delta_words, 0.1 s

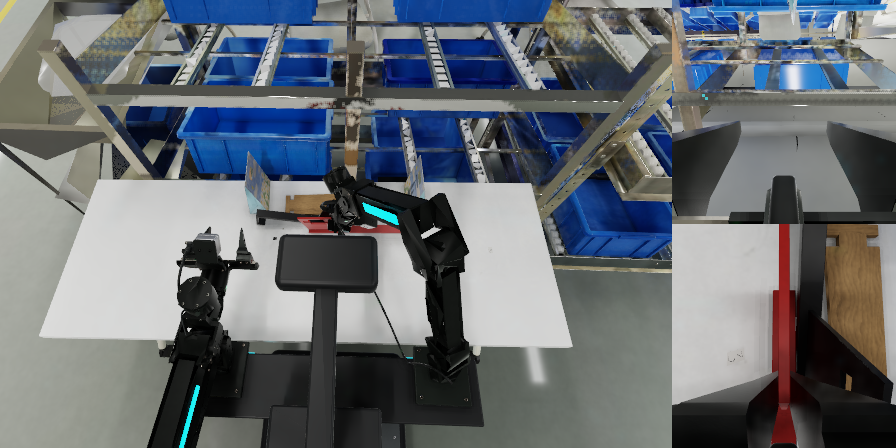R -20 914 484, -26 94 22, 6 -22 97, 5. L -256 742 368, 5 7 100, -100 -1 5, 70. Camera 1004, -1 89 46, 100 1 0

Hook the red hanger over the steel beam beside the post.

R right 9 up 27 near 5 tipnear 3 ccw 1 tipright 3 close 5 L right 10 up 1 away 11 tipnear 7 ccw 4 tipright 6 close 36
